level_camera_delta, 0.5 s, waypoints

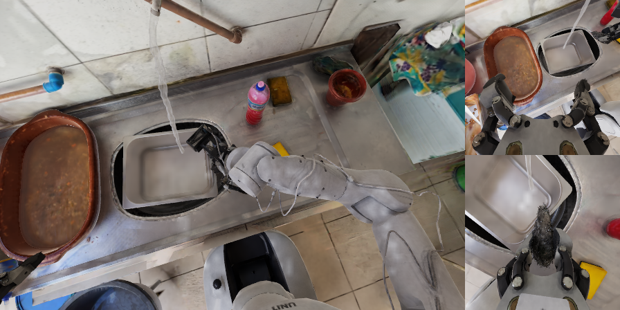R -48 627 175, -42 84 35, 64 0 77, 36. L -417 410 -61, 9 59 80, 99 1 -12, 120. Camera 819, 0 96 28, 100 0 0

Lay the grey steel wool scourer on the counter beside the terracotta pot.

R700500537500527500464
